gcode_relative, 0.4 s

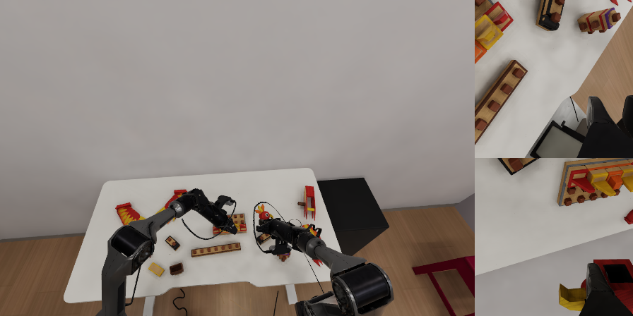R 300 -183 211, 59 37 -72, -15 92 35, 27. L 286 -53 201, -27 -58 -76, -54 -56 62, 22. Camera -61 -56 1073, 63 -4 -77, -8 -100 -1

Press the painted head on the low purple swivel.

T1 G91 G1 X-36.6 Y18.3 Z-2.1 A0.9 B-0.5 C8.9 S0.0
T2 G91 G1 X-5.9 Y-15.6 Z21.2 A-3.8 B7.2 C5.6 S22.0
